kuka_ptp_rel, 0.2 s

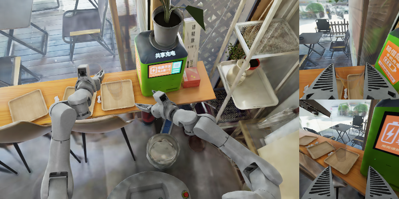R joints -38 -47 -27 -123 57 -45 -15, 597 -66 175, 71 44 -54, 52 -85 -1, 107. L joints 22 20 11 -110 -64 71 47, 725 173 292, 83 -6 -55, -7 -100 0, 90. Camera 47 7 1182, 47 -8 -88, -17 -99 0

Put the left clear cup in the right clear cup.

R: GRIP(108.1)
L: PTP_REL {A1 -1.85, A2 -0.65, A3 3.77, A4 0.73, A5 -0.16, A6 -0.59, A7 -1.47}
L: GRIP(87.4)
